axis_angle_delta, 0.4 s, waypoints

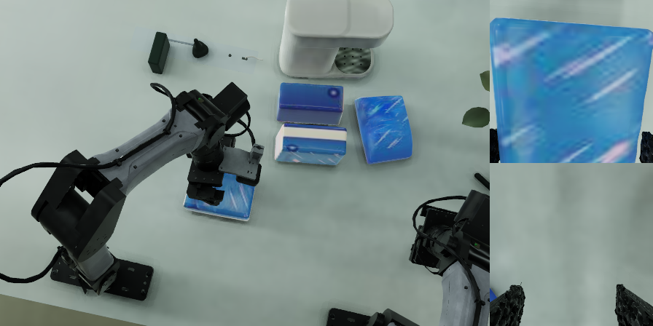R 218 -325 68, 26 4 -96, -96 3 -26, 63. L 227 91 69, -27 -21 -94, -96 -3 29, 92. Camera 57 -2 1072, 21 5 -98, 22 -98 0

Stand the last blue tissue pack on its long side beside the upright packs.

right position: 0.0 -0.1 0.0; rotation: 0.04 0.84 0.55 0.5; gripper: 6.2
left position: -0.5 -0.8 -0.9; rotation: -0.49 -0.85 -0.22 1.8; gripper: 9.4
